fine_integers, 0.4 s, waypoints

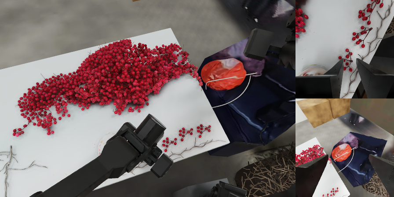R 313 -404 345, 65 -35 -67, -49 -87 -2, 86. L 207 -57 61, 24 -31 -92, -80 -60 0, 25. Camera 44 -20 742, 45 -9 -89, -19 -98 0
31263,-40438,34534,26207,-6990,11613,8600,20744,-5749,6125,26083,-13015,5394,2534

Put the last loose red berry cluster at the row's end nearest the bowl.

31299,-40398,34546,26218,-6924,11690,8600,19735,-4560,13672,26149,-12972,5457,8065
